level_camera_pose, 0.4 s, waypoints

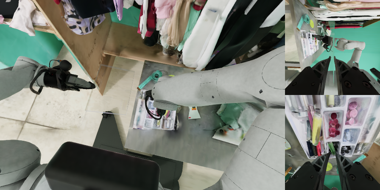R 94 744 251, 6 96 29, -98 1 20, 20. L -185 566 233, 98 7 -19, 7 -100 -1, 14. Camera 767, 0 94 33, 100 0 0
R523686313506596529402501520020 L454641308598507481507400499014

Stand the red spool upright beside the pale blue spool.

R523675312510590541403500524017 L454641308598507481507400499000
